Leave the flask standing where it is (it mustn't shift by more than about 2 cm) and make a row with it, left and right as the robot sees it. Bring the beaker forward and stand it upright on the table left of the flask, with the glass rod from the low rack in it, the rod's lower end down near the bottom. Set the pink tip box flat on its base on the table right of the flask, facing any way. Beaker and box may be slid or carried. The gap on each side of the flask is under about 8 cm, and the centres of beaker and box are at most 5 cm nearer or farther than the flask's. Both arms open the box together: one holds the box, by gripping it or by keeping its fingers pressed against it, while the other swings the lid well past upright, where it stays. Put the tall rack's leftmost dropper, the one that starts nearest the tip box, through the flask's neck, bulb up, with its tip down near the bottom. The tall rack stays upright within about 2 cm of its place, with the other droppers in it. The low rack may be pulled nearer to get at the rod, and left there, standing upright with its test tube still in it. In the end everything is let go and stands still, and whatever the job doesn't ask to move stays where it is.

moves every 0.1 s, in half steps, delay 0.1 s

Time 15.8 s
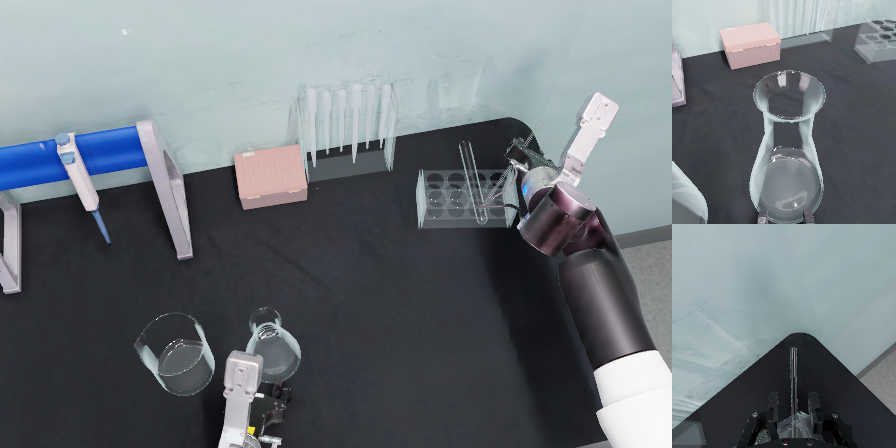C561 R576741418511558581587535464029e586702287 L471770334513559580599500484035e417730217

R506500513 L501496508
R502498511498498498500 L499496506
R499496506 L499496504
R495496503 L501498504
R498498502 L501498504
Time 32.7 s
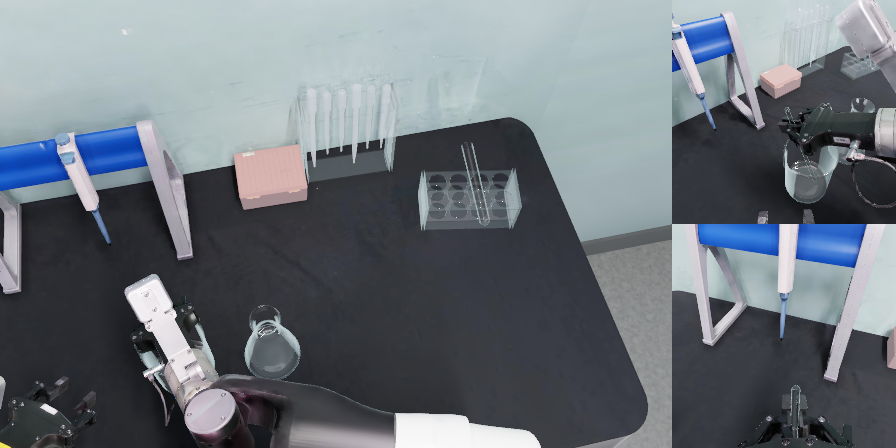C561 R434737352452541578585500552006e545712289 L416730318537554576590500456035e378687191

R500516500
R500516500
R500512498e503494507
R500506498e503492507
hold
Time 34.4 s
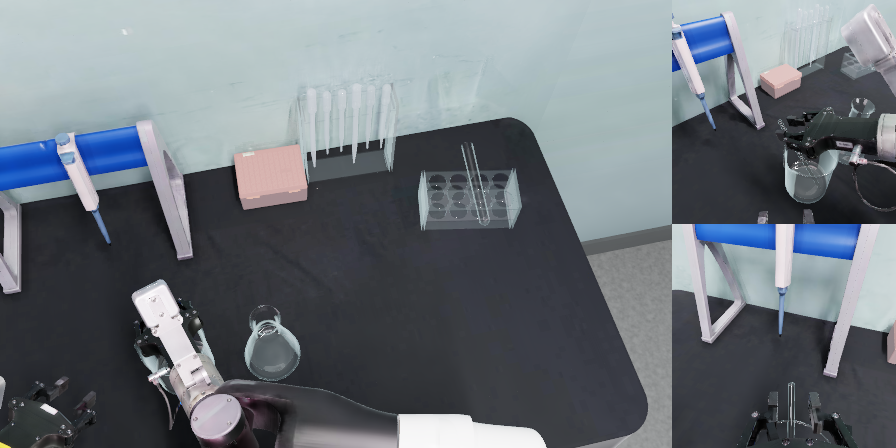C561 R436737350452540578586502552029e546712289 L416730318537554576590500456035e378687191

R513468494485514528500
R512480502483516529500
R509480508483518529500
R508486510481518529500
R503484509482516531500
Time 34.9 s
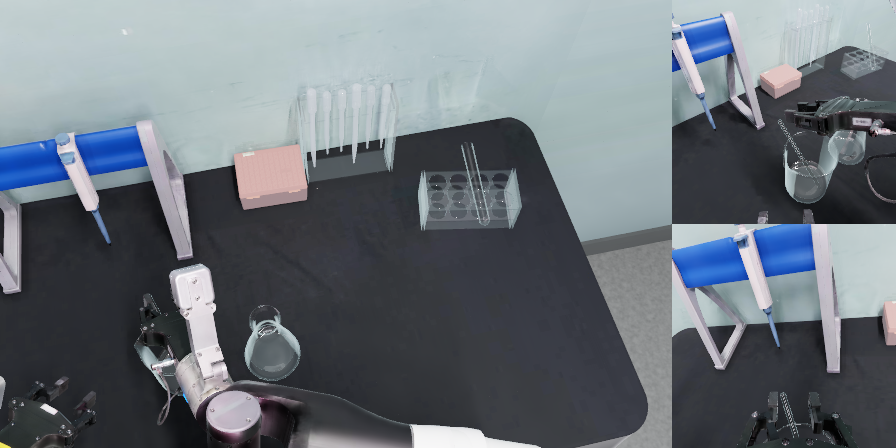C561 R440730351453539579588530537029e548716285 L416730318537554576590500456035e378687191

R505484509482516531500
R503484507483516529500
R503484509483516529500
R503486509482516531500
R505486509482516531500e493504493
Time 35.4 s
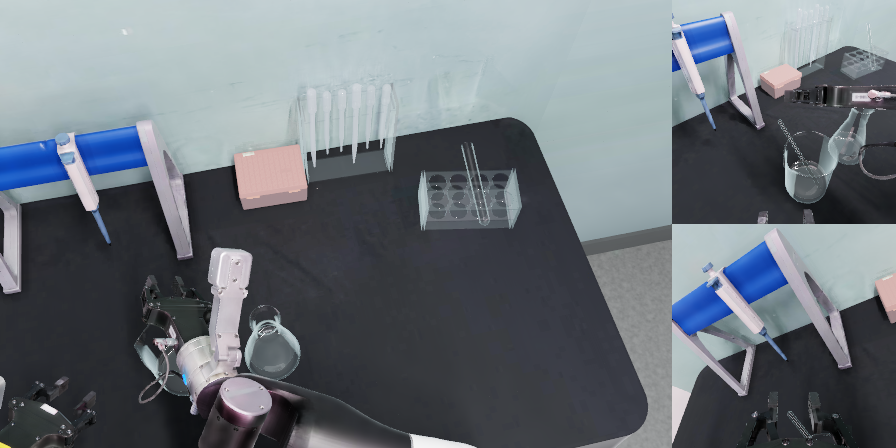C561 R441725354455538581580557518029e546720281 L416730318537554576590500456035e378687191

R505486509483516529500e494502497
R506482513485516528500
R506484513485516530500
R506490513482516531500
R507492516482516531500e496500499
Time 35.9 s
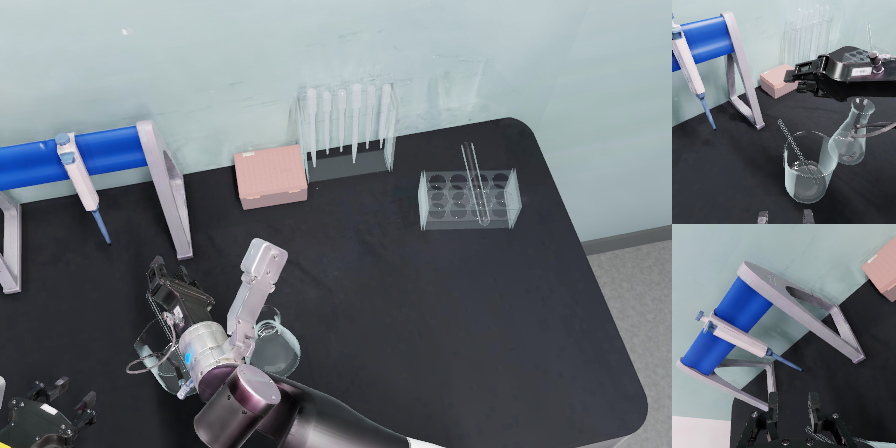C561 R443721358457537582562578497029e543721279 L416730318537554576590500456035e378687191

R511494518483516529500e501496506
R516492525485514528500
R523500532485516530500
R528512535483518529500
R534530538487512518500e519498505
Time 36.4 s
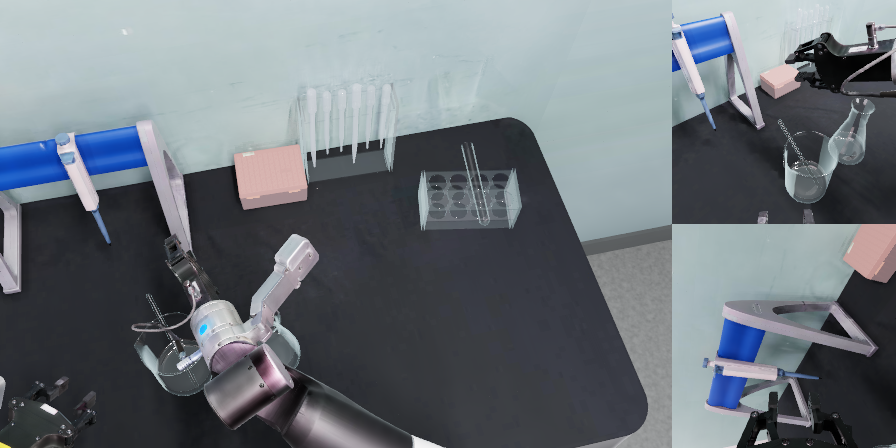C561 R447719364458537583536590478030e543722278 L416730318537554576590500456035e378687191

R537540543492506509500e534494514
R546540551497504504500
R529526529
R530532528498502502500
R530540536497502504500
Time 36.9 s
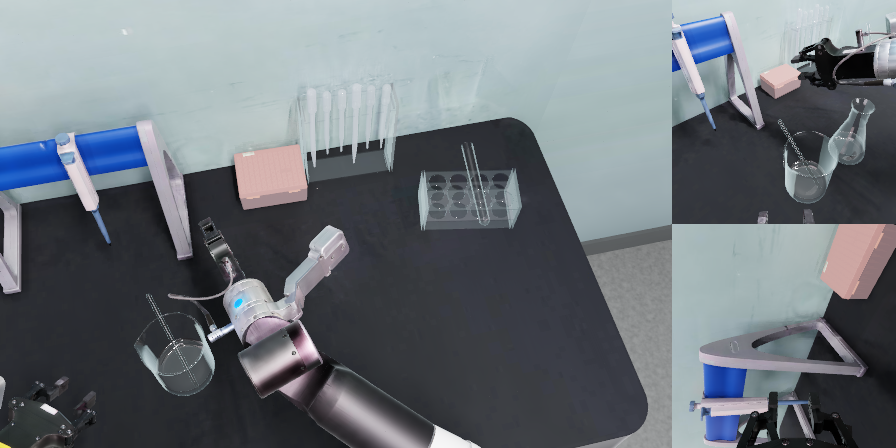C561 R455727374458538583528592472030e548722278 L416730318537554576590500456035e378687191

R547550547495504503500e527496509
R530534528e524492512
R531530530500502500500
R530534536500502502500
R543548546496504501500
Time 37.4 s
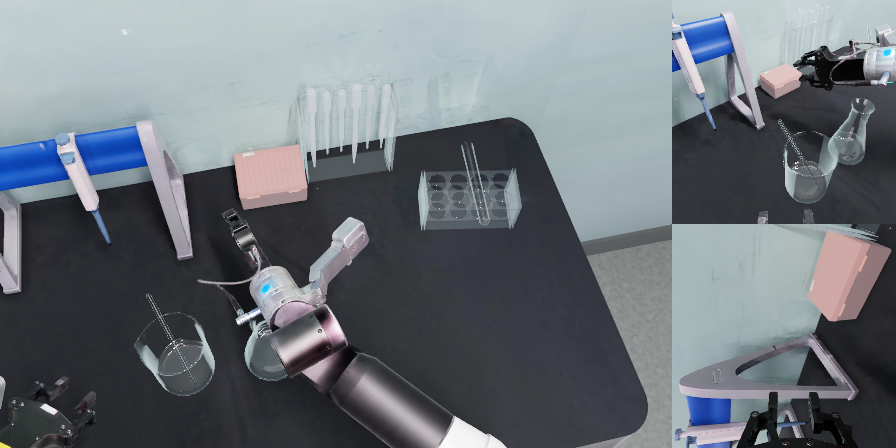C561 R463735383458538583525592470030e552721279 L416730318537554576590500456035e378687191

R527532529
R529530529498502502500
R532534538499502504500
R547546547497504504500
R530530528
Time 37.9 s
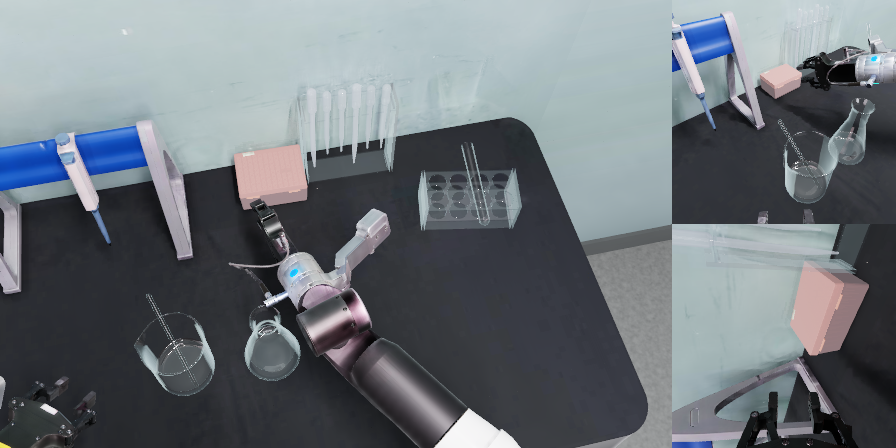C561 R471745392458538582522592468030e553721280 L416730318537554576590500456035e378687191

R529528529498504502500
R527530533
R531534532498502502500e503488517
R522526526e504488515
R517518519498502500500
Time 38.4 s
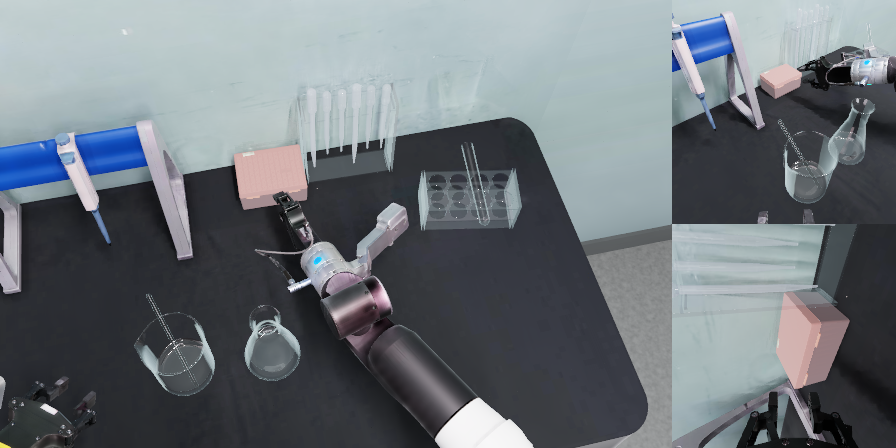C561 R478752400459539583519592467030e554719282 L416730318537554576590500456035e378687191

R512514514
R508512512
R508512510
R507510509500500502500
R505508509
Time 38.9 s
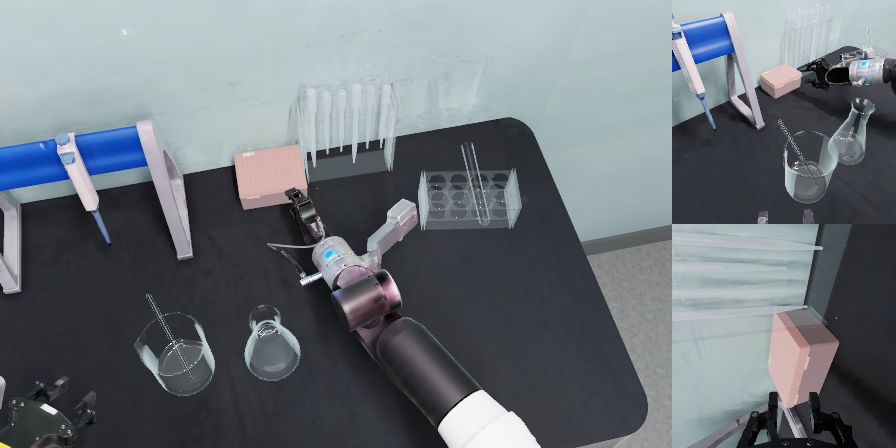C561 R482756404460539583519592466030e554718284 L416730318537554576590500456035e378687191

R503508509
R503508507498500502500
R501506504
hold
hold
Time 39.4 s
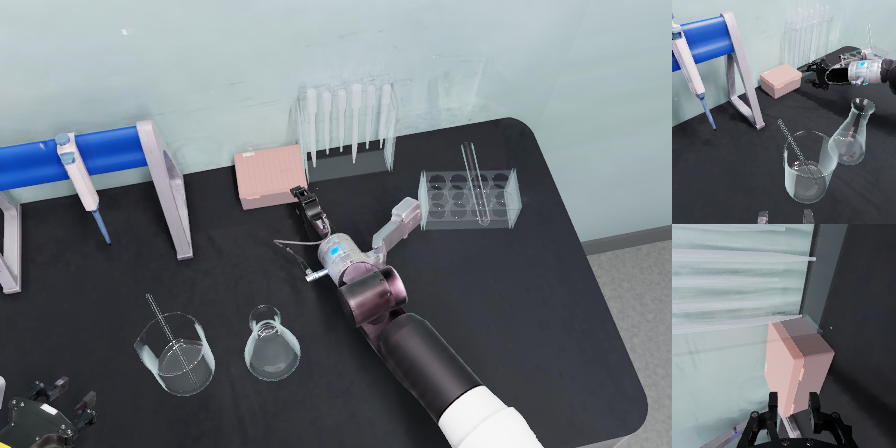C561 R484758406460540583519592465030e553717285 L416730318537554576590500456035e378687191

R496500499
R496500499
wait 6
R491508515
R485514526
R483512526
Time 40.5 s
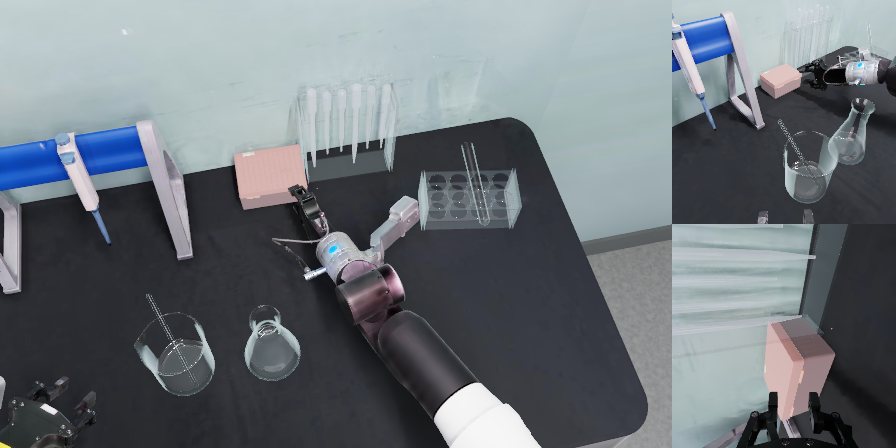C561 R483759408459539582518592465030e550715286 L416730318537554576590500456035e378687191

R491508517
R492506513500502500500
R494508513
R490508512
R494506513
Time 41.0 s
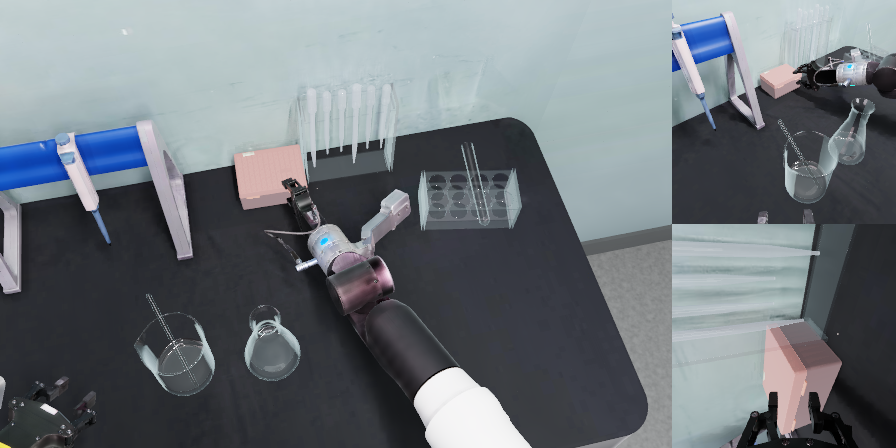C561 R480761412460539583517592465030e543710290 L416730318537554576590500456035e378687191

R494506511
R494506511
R494504511
R497500506
hold
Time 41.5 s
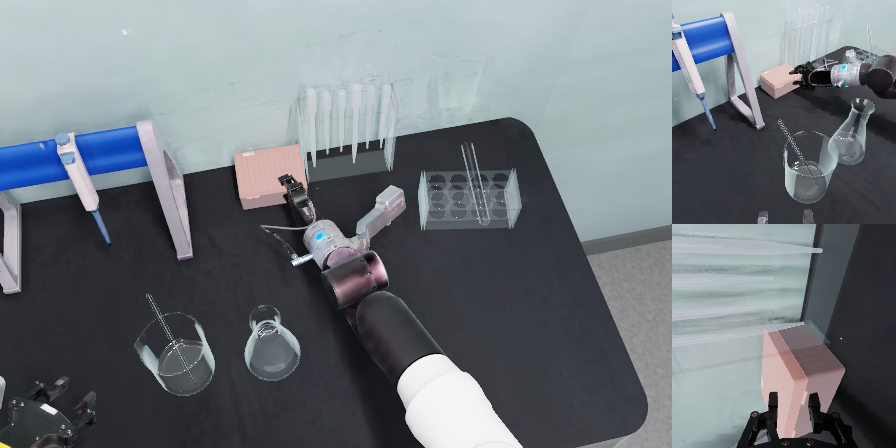C561 R478762415460539583518592465030e536705293 L416730318537554576590500456035e378687191

hold
R506506501
R506506501
hold
R496496499
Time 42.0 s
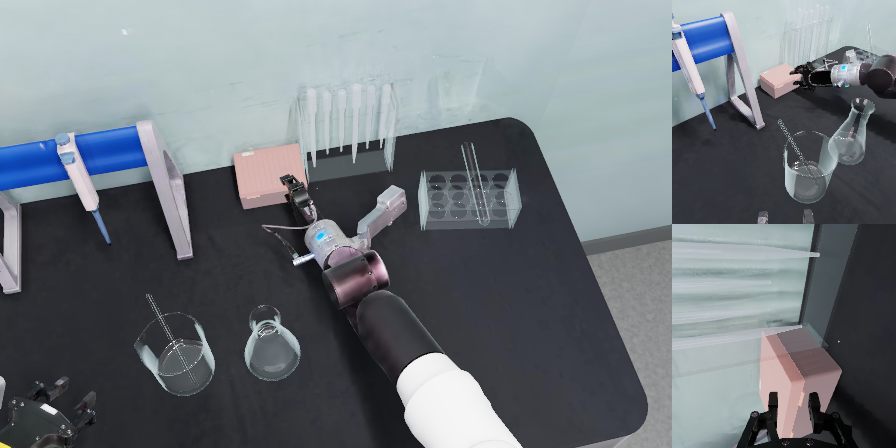C561 R479763415460540583518592465030e536704294 L416730318537554576590500456035e378687191

R496496499
hold
R504504499
R504504499
R504504501
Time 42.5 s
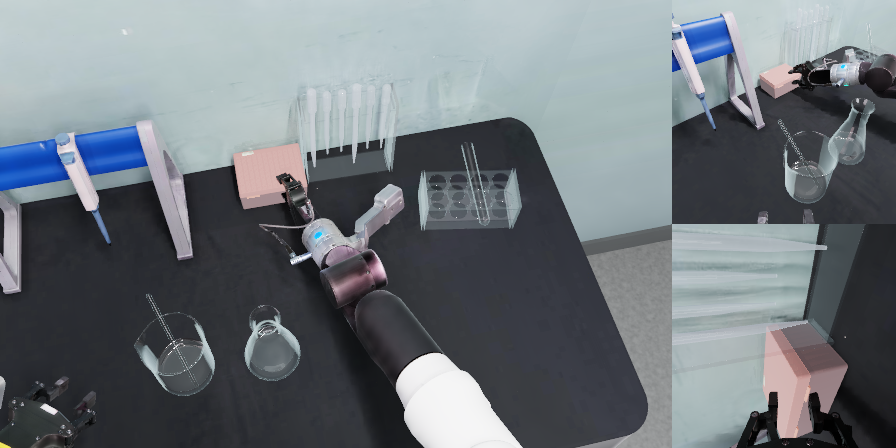C561 R478762415460539583517592465030e536705293 L416730318537554576590500456035e378687191

R504502501
hold
hold
R504504501
R504504501
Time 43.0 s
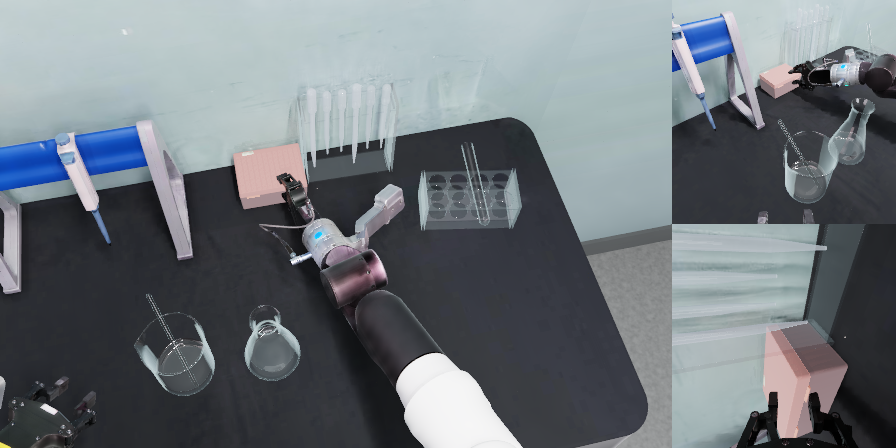C561 R478762415460539583517592465030e536705293 L416730318537554576590500456035e378687191

hold
R498496502
R498496502
R496498499
R496498499
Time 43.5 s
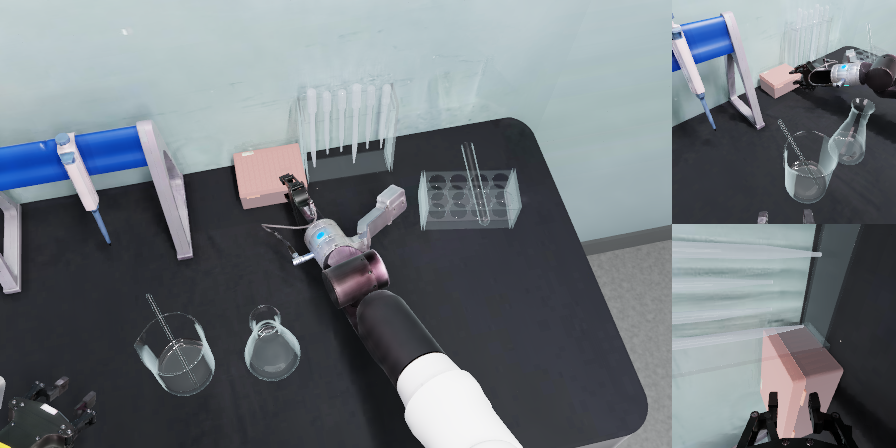C561 R479763415460539583518592465030e536704294 L416730318537554576590500456035e378687191

hold
R498498500500500500491 L500500500500500500518
R498498500500500500491 L500500500500500500518
R498500500500500500483 L500500500500500500511
R500502498500500500485
R500502498500500500488
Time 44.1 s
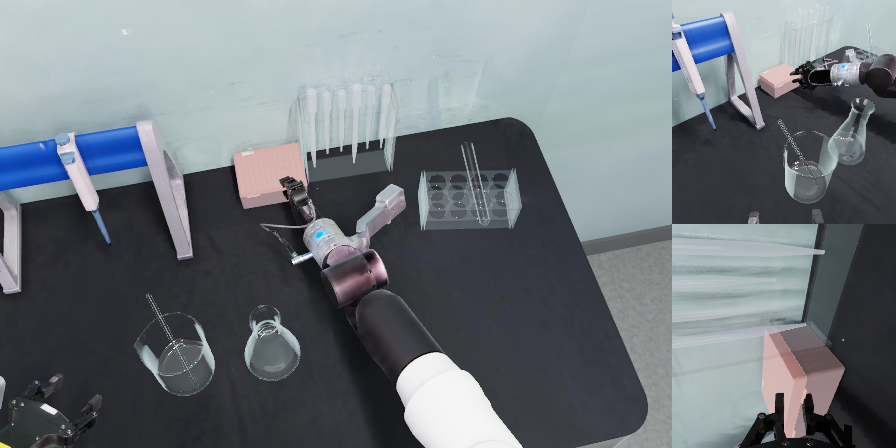C561 R478762415460539583518592465016e536704294 L416730318537554576590500456052e378687191

R500502500500500500489
R502502500500500500494
R500500500500500500494
R500492500500500500494 L522508500
R500486500 L543514497502502498500
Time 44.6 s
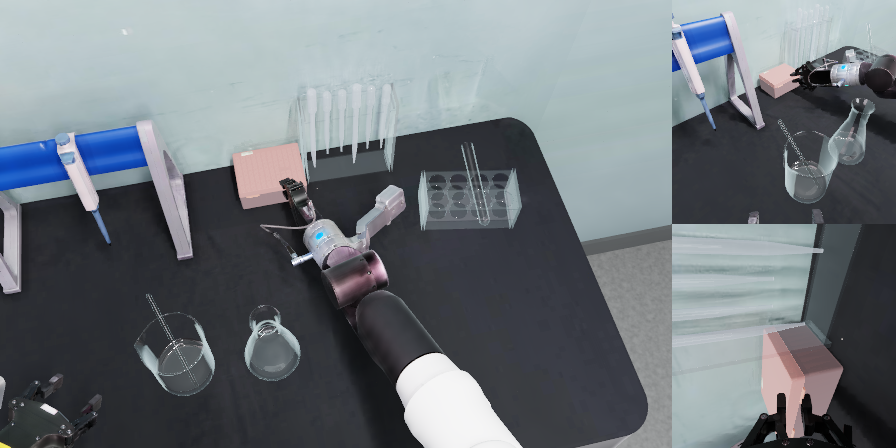C561 R478762415460539583518592465014e537705293 L416731318536554576590500457052e378687191

R502490488 L564518495503508496500
R502498476 L568522496502506498500
R500504478 L553516497
R504502464 L556512495502506498500
R509500447 L563516497502506498500
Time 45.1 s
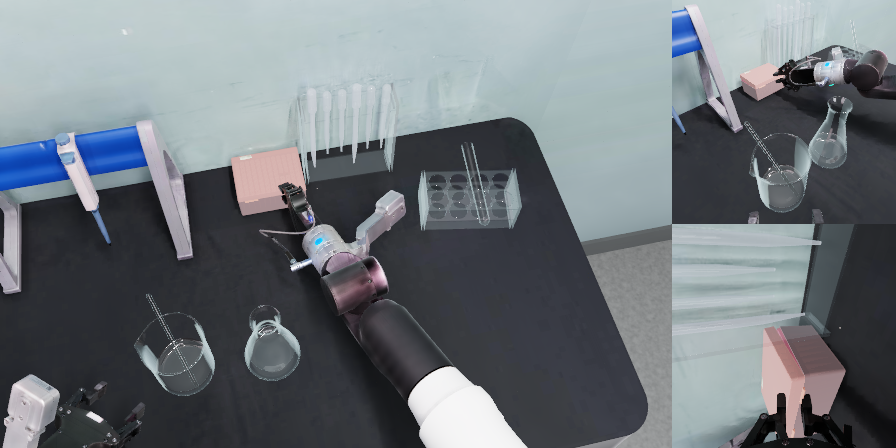C561 R478760411460539583517592465014e543711289 L430736317540553575588500453052e378689194

R509504451 L555514497502506498500
R517504448 L551512501
R527500440e568530461 L552516503502504498500
R534506435e571528455 L559516500503506496500
R536506435 L556516504
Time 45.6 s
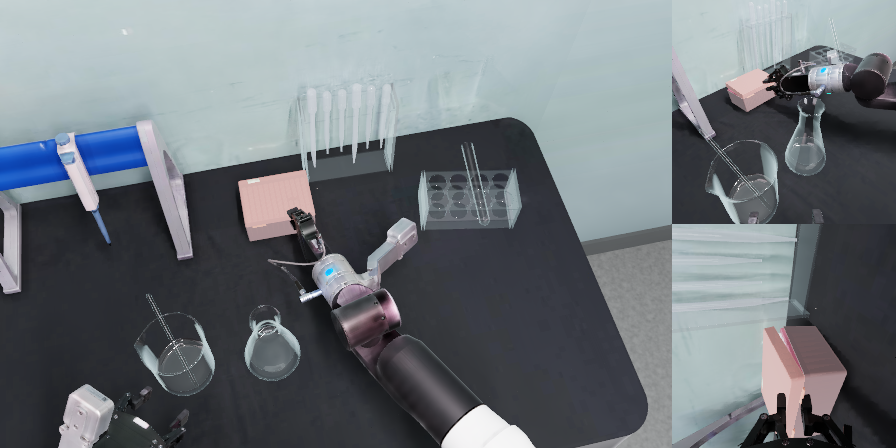C561 R483760397460539583517592465014e557721280 L443740317543551574586500449052e380696198

R540502436 L556520506500502498500
R545502439500502498490 L556518506501504496500
R543502439 L556518508
R541502438 L555520510502502498500
R543502440 L557520510
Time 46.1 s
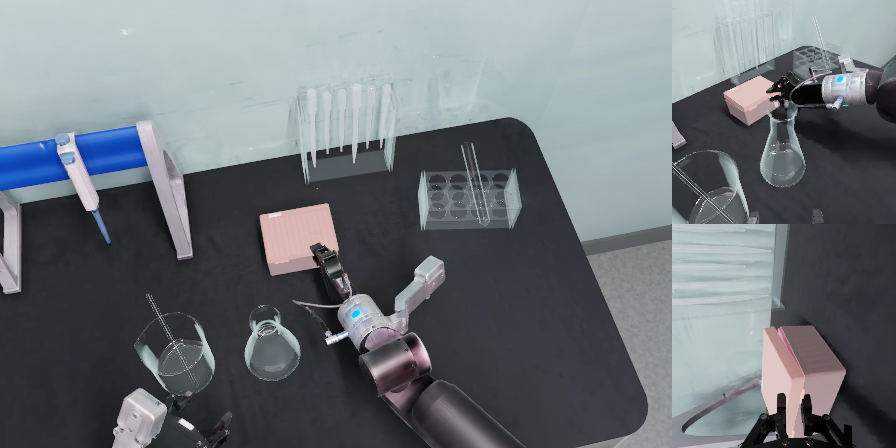C561 R493760381460539583517592465014e572725268 L457746318546550573585500447052e386706203

R543502439 L554522514500504498500
R542502436 L554520514
R541504438500502500490e543500440 L552520515
R541502438e539498440 L554522516502502498500
R542502436 L554522518
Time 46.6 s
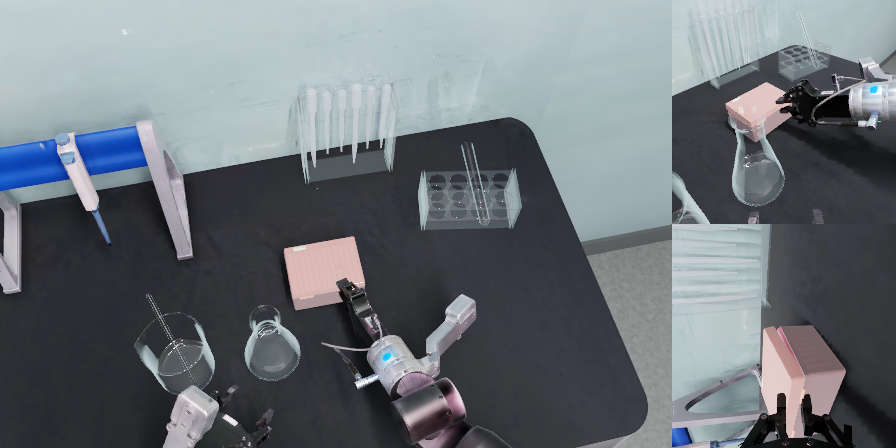C561 R503760366461539583516592464014e584725255 L470752321547550573584500446052e394716208

R541502438500502498490 L552522517
R541502438500504498490 L553522519500502498500
R540500436 L553522519
R537502439500502500490 L550520519
R525502464 L533512510
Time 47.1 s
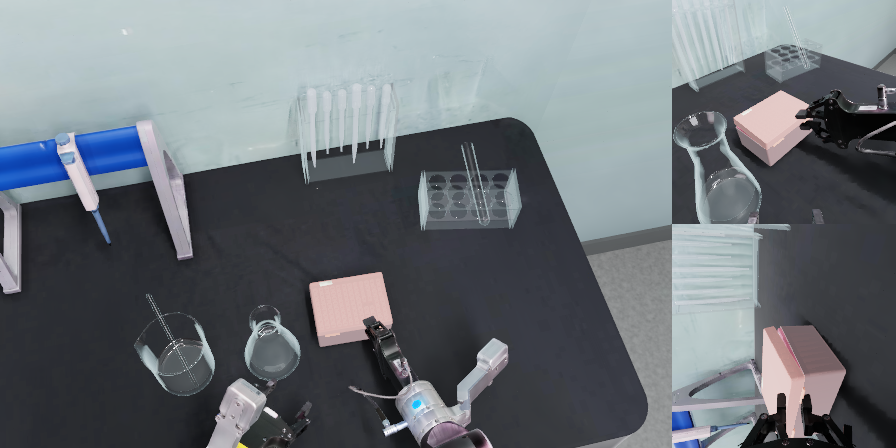C561 R513760350463539584516592464014e595721242 L483758325549549573583500445052e402723215

R520502469500502500490 L531510509502502500500
R522498467 L532514514
R520502465500502498490 L534512512
R517502473 L529510511
R511500482 L521506508500502498500
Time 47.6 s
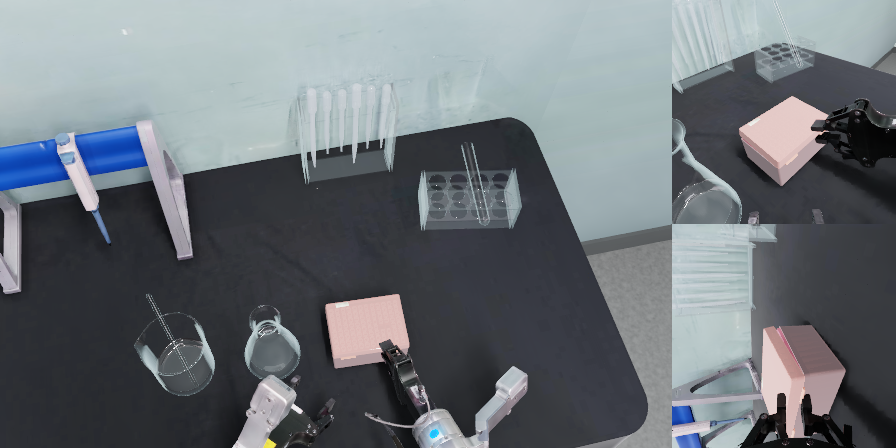C561 R518761342465539585515592464014e600717235 L490762327549549572583500444052e408726219

R508502491 L517504507
R505504495 L515504507
R503506496 L517504507
R503508496 L515504507
R503508496 L515502507
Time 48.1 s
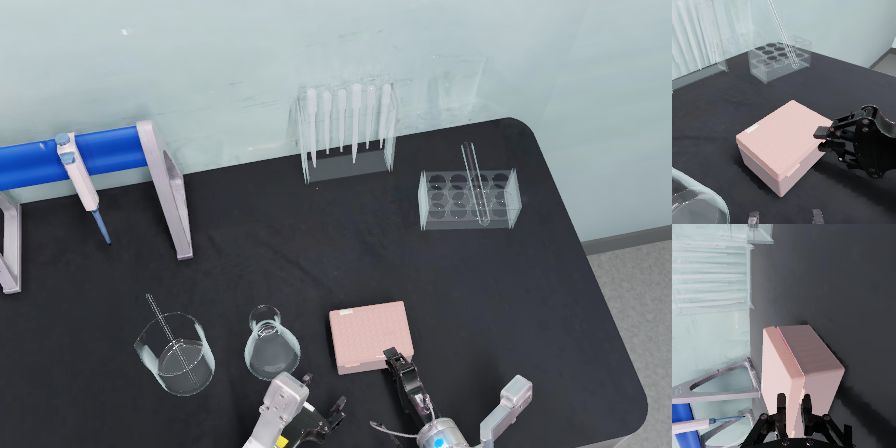C561 R519762340465539585515592464014e601716234 L494764329550549572582499443052e411727221

R503508494 L513502506
R501506496 L510500504
L504498503
L502496502
L502496502
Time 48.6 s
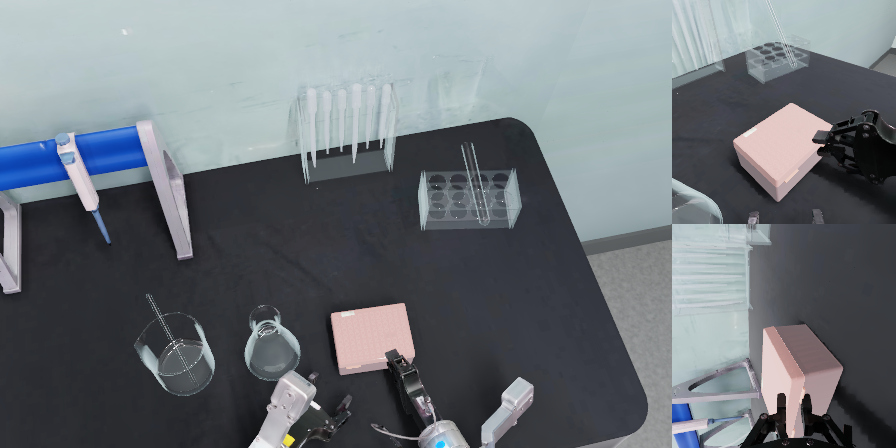C561 R520762340465538585515592465014e601716233 L496765329550548572582499443052e413728222

L502498502
hold
L502496502
L502496502
L502496502
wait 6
R500500500498502500514 L502502502
R500500500498502500513 L503502505
R508486487505494497509 L503504505
R518470477512488492500 L503504505
R522470488517480485500 L503504507
R516472501520476481500 L503504507
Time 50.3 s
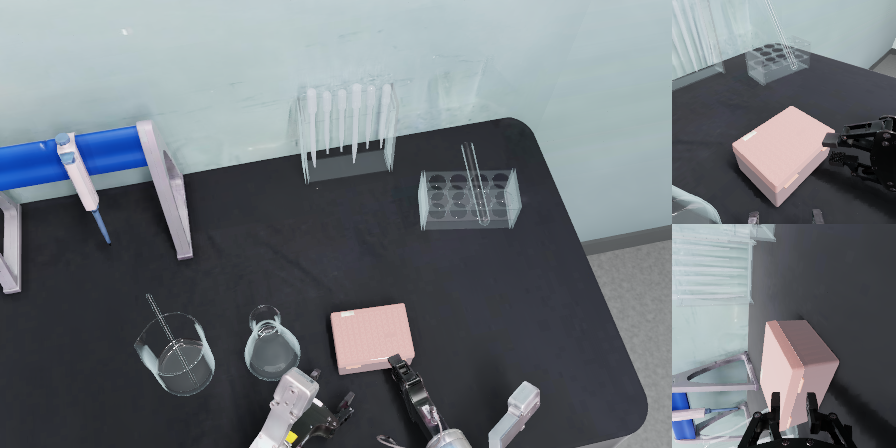C561 R521761336461537584521593469025e605712233 L497765331550548572582500443052e413728223

R518472511522476479500 L503504507
R516476513522474479500 L503504507
R518476515522474477500 L505504509502498500500
R517472517522474479500 L505506509
R515472517522474479500 L505506507
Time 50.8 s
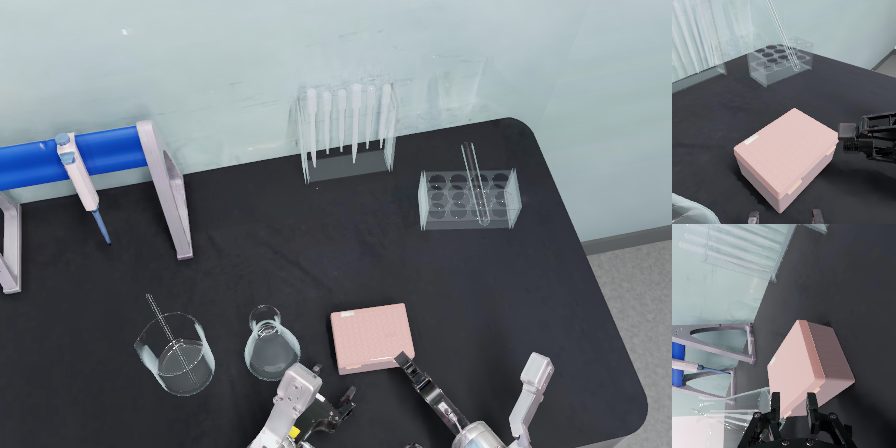C561 R524756336448531579543590493025e613701237 L498766333549548573583500444052e415729224

R515472517522476479500 L503504509
R513472517522476479500 L505504509
R513474517522474479500 L507506509
R513476519522474479500 L506506511498498500500
R513478519522474479500 L506506511
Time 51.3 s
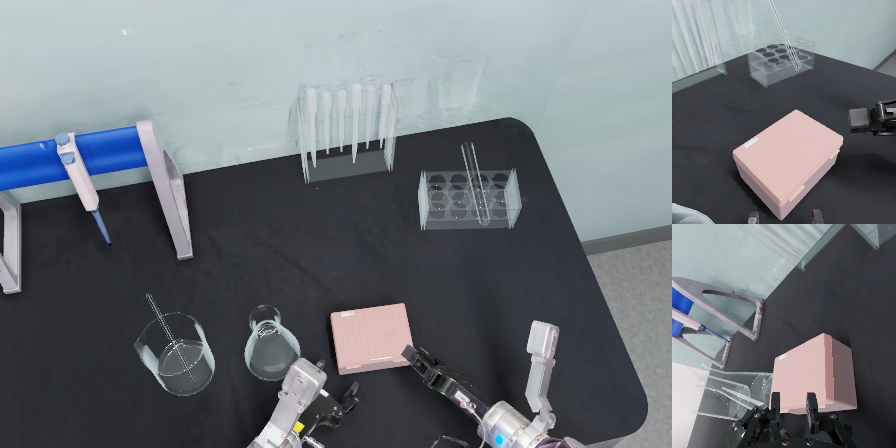C561 R527752338435529570557580520025e618692243 L499767335549548573583500444052e417729226

R511480518522474481500 L504504511
R513484520522474481500 L502506511
R512488522522474479500 L505506509
R512490524522476479500 L505506509500498500500
R510494526522476481500 L505504507
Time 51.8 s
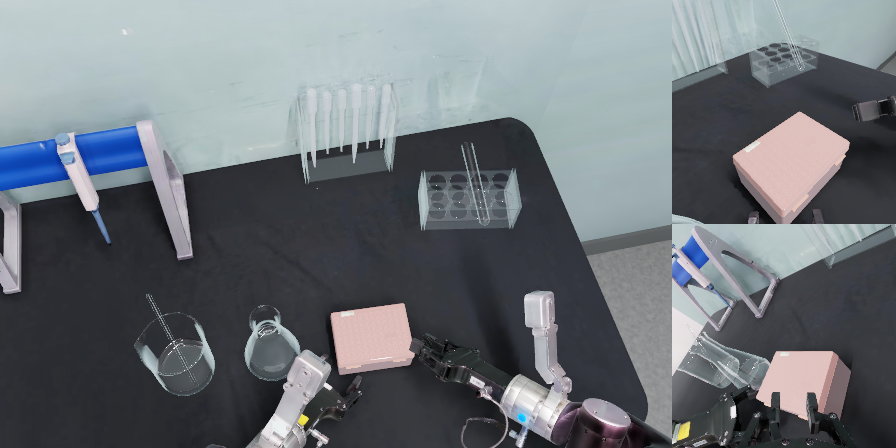C561 R529750342424531558562562548025e619689248 L500768337548548573584500445052e419730228

R507498528522474481500 L505504507
R505504531522474481500 L505504509
R504508535522474481500 L503504509
R502514537521476483500 L503504509
R501518539521476483500 L503504507500498498500
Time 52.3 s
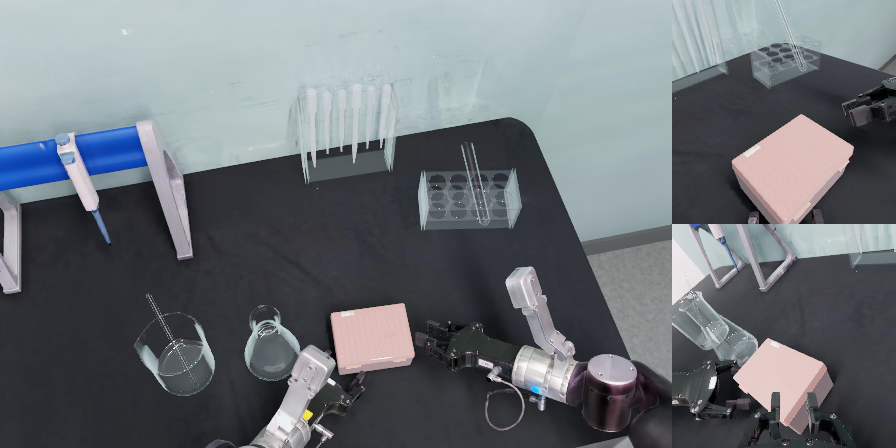C561 R531754347418537544557540572025e615694254 L501769339547548574584500446052e420730230

R502520537521474483500 L505504507
R501518541521474483500 L503506505
R501518541521476483500 L501504506
R500516536519478485500 L501502506
R498506526514486490500 L501502504
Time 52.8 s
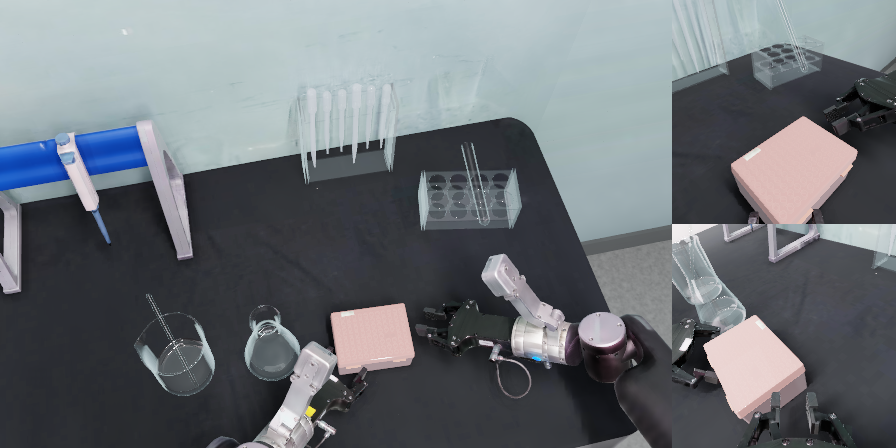C561 R533763354416544531542518589025e608700264 L502769341547548574585499447052e422730231

R498502524512488492500
R499506518512486492500 L502502500
R499504520509490493500 L502502502
R499502516507492493500
R498498514507492495500
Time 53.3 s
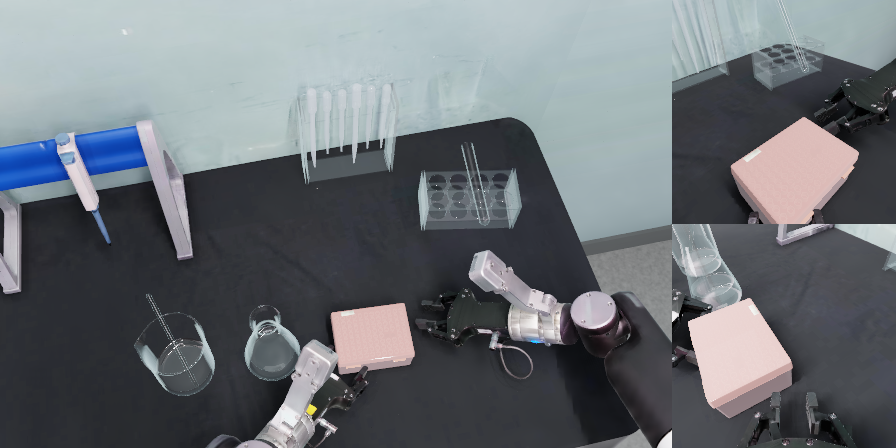C561 R533767358417549526533507594025e603702270 L502770341547548574585499447052e422730231

R498500512507492497500 L500502502
R498502512509490495500 L502504502
R498502514509490495500 L502502502
R496496511505496497500
R497492506
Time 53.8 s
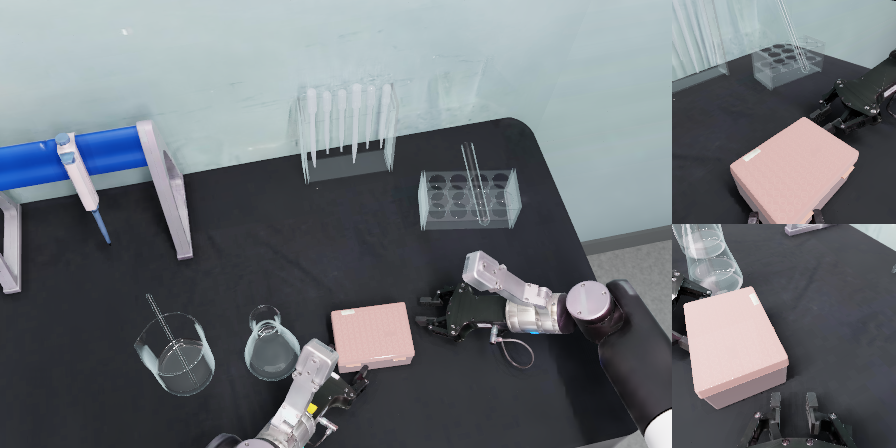C561 R533769361418552523527500596025e600702274 L502770342547548574585499447052e422730232

R498492502
R501494504
R501494504
R502494502
R501492504
R501492504
R499492504
R500492502
R500492502
R500492502
R501492504
R501494504
R486496502 L500500500500498500495
R469498501502502500500 L500500500500498500495
R473488501 L500502500500500500495
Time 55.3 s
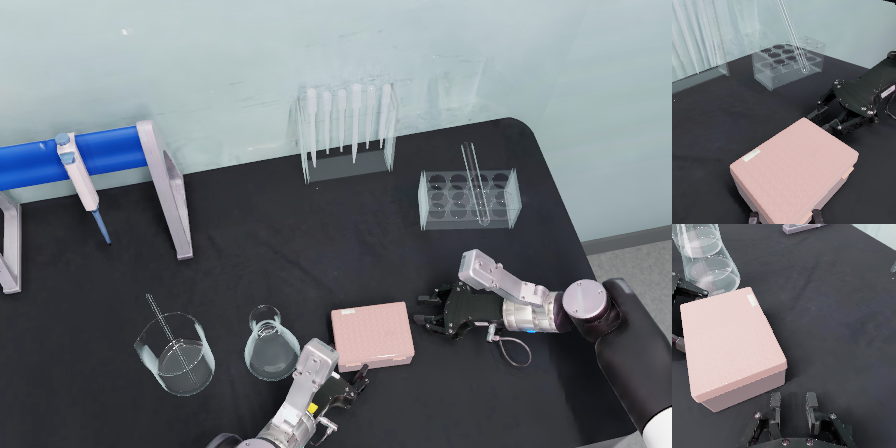C561 R531769361418552524528500596025e600702274 L502770342547547574585499447050e423730232

R488482500 L498502500500500502495
R495472503 L498502498500500502495
R495466503 L500502498500500500495
R495460505 L500502498500500500495
R493456507 L500502498500500500495
